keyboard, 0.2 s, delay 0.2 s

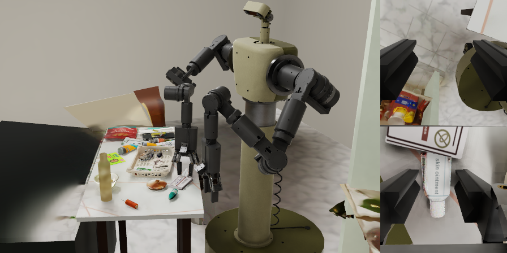R -21 837 1724, -3 99 -10, -97 0 23, 37. L 72 755 1378, 1 100 4, -34 -4 94, 53. Camera 853, 0 34 94, 100 0 0

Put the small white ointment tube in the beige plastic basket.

R> z2 L> z2
